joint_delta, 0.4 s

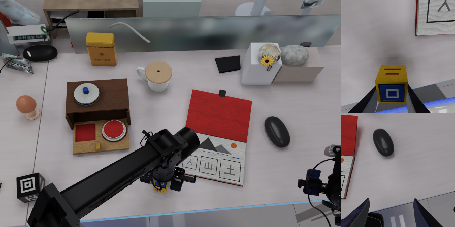R joints -38 55 51 -49 -18 -21, 233 -430 169, 63 -14 -77, -21 -98 0, 59. L joints -49 126 110 -74 -1 -35, 266 -29 64, 0 0 -100, -30 -95 0, 38. Camera 30 15 865, 49 -9 -86, -7 -100 7

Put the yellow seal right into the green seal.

R500500500500500500501 L548396434471541440462
